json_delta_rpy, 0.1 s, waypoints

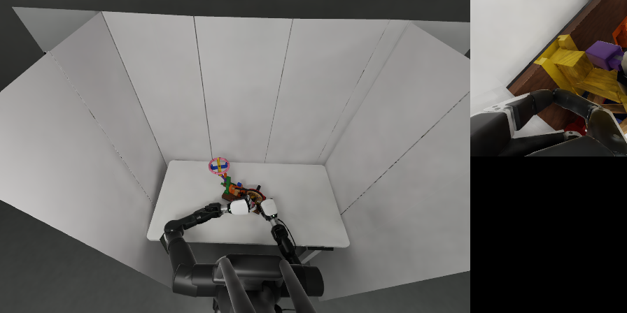R 446 -106 29, 43 33 -84, 77 35 53, 0, tips -4 144 170, -4 162 173, -9 119 109, -35 125 113, -59 129 105. L 413 -58 136, 58 -62 -53, -40 -78 49, 17, tips 7 130 179, 7 170 177, 12 121 112, 39 124 115, 64 129 106. Camera -107 55 1200, 64 -1 -77, 1 -100 1

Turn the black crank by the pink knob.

{"right": {"position": {"x": -2.9, "y": -0.7, "z": -9.6}, "rotation": {"roll": -0.2, "pitch": 0.8, "yaw": 0.0}, "thumb": {"thumb_x": -0.3, "thumb_y": -1.2, "thumb_z": 0.6}, "index": {"index_x": 0.1, "index_y": -0.5, "index_z": -0.2}, "middle": {"middle_x": 0.0, "middle_y": 0.0, "middle_z": -0.1}, "ring": {"ring_x": 0.0, "ring_y": 0.0, "ring_z": -0.1}}, "left": {"position": {"x": -5.9, "y": -11.5, "z": -9.9}, "rotation": {"roll": 0.6, "pitch": 0.5, "yaw": 0.2}, "grip": 0.00, "thumb": {"thumb_x": 0.1, "thumb_y": -0.3, "thumb_z": 0.1}}}
